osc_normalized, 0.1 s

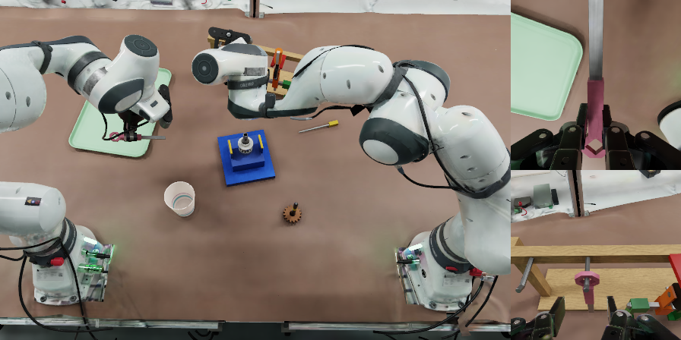R 564 58 184, 69 -17 -71, -23 -97 1, 48. L 285 362 185, -6 34 -94, -98 -22 -1, 13. Camera -262 6 1100, 44 -1 -90, 1 -100 2

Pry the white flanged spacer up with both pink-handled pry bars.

[0.030, -0.007, -0.030, 0.000, 0.000, 0.000, -0.13, 0.000, 0.000, 0.000, 0.000, 0.000, 0.000, 1.00]
